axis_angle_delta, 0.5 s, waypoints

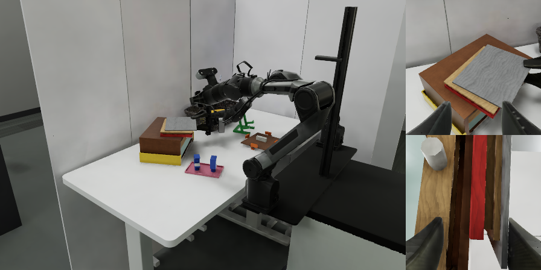R 471 63 113, 39 92 -4, 0 4 100, 47. L 295 239 291, 87 -25 -42, -28 -96 0, 37. Camera -441 1112 636, 59 -71 -38, -77 -64 1

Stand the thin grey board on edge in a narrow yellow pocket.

right position: 0.7 -1.3 1.1; rotation: 0.21 0.59 -0.78 1.3; gripper: 4.6
left position: 0.0 0.0 0.0; rotation: 0.38 0.58 -0.72 0.1; gripper: 3.9
